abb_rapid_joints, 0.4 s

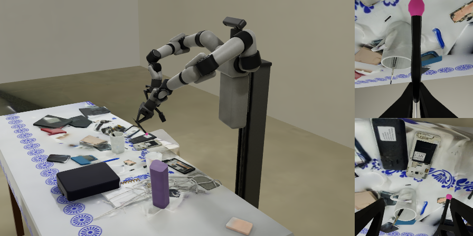R joints -40 74 -40 -128 -64 -66 -46, 360 -201 231, 18 6 -98, -38 93 -1, 74. L joints -72 15 -92 -89 -65 -4 -48, 478 -88 179, 59 -15 -80, 24 97 -1, 7. Camera 928 1694 865, -33 -88 -34, -94 35 0
T_ROB_R: MoveAbsJ [-40.4,73.9,-40.1,-128.2,-64.5,-66.2,-45.6], vmax, fine, tool0;
T_ROB_R: g_MoveTo 74.3;
T_ROB_L: MoveAbsJ [-72.0,14.7,-92.2,-89.3,-65.3,-4.1,-48.4], vmax, fine, tool0;
T_ROB_L: g_MoveTo 6.8;

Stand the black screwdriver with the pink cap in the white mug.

T_ROB_R: g_MoveTo 75.0;
T_ROB_L: MoveAbsJ [-71.4,9.0,-89.9,-79.5,-72.0,-6.3,-41.7], vmax, fine, tool0;
T_ROB_L: g_MoveTo 0.0;
